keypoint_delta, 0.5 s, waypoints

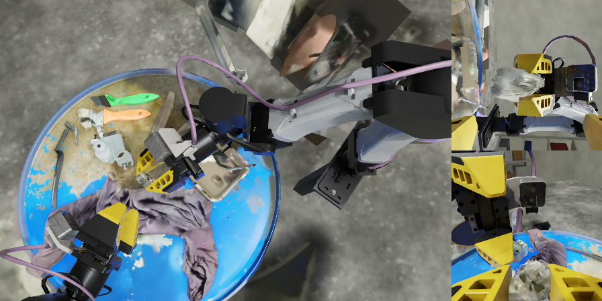R -116 563 88, -82 11 -57, -57 2 82, 26. L -148 559 29, 46 4 89, 0 -100 5, 82. Camera 742, 4 97 24, 100 -4 0

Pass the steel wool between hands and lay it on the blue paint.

R500500500497500505503500495 L529515552501495500500504500
